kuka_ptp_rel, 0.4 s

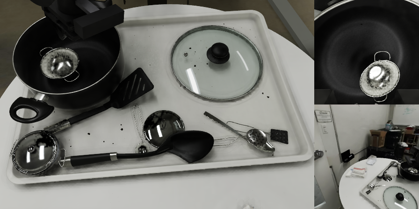R joints -17 158 131 -51 6 -62, 500 -212 119, 17 -17 -97, 68 -69 24, 27. Camera 901 0 539, -45 0 -89, 0 100 -1

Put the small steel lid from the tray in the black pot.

PTP_REL {A1 2.07, A2 -5.80, A3 -7.96, A4 8.55, A5 -4.86, A6 10.95}
GRIP(26.4)
